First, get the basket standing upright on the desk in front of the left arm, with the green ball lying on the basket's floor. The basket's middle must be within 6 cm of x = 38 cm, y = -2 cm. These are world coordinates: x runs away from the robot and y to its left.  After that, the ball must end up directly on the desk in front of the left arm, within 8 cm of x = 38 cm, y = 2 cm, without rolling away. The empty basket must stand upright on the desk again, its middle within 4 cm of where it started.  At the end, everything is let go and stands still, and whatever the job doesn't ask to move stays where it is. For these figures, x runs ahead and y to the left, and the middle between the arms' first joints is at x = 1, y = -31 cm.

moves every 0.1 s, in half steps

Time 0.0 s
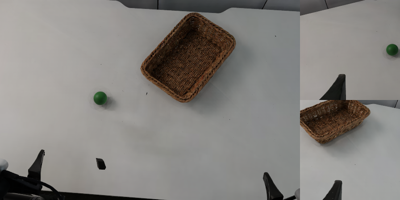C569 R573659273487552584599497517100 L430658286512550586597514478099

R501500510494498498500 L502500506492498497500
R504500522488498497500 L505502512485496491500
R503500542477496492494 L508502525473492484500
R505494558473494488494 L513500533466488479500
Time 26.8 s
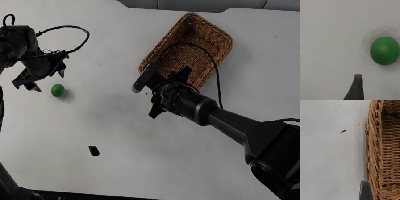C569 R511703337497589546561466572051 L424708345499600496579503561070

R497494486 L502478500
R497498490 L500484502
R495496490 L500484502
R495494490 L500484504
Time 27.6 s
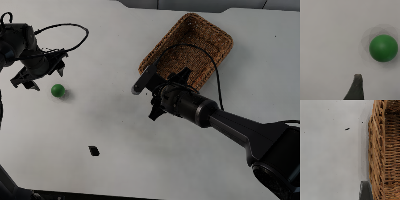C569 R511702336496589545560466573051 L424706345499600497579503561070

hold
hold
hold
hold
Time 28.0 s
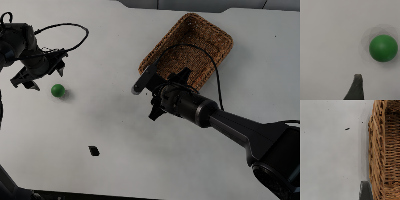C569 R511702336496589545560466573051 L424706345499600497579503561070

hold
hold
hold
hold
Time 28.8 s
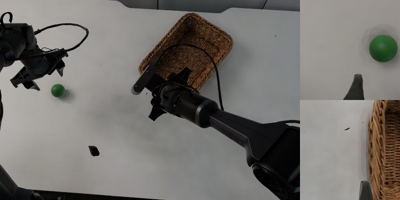C569 R511702336496589545560466573051 L424705345499600497579503561070

done
